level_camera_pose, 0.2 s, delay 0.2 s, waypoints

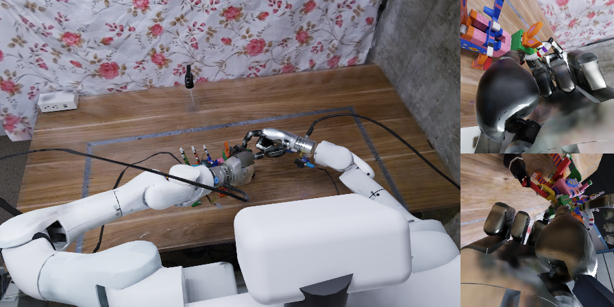R 52 916 730, -88 34 -32, 34 1 -94, 20, tips 3 -156 237, 3 -186 238, 9 -149 145, 31 -152 139, 49 -153 126. L 7 899 674, -20 57 79, 95 -8 30, 5, tips -28 163 220, -28 178 218, -17 158 128, 3 162 122, 21 171 111. Camera 1060, 0 78 62, 100 0 0
R513729433412534468534501406020t500500500i500500500m500500500r500500500l500500500 L502725418480557579595492530005t500500500i500500500m500500500r500500500l500500500

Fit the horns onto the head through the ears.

R513729433412534468535501406000 L501726419478551583595492530000
